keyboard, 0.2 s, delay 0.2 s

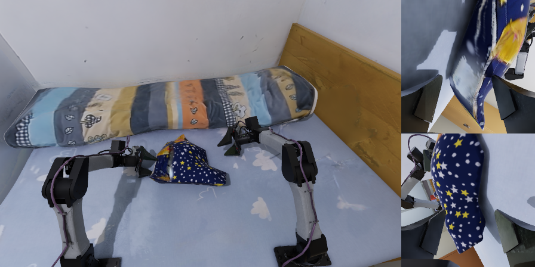R 121 734 567, -89 45 10, 46 89 0, 87. L -247 775 486, 84 46 28, 33 -86 39, 86. Camera 812, 0 73 68, 100 0 0

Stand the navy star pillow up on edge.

R> a6 f10 w1 k1 j1 L> d1 f2 i1 e1 l1
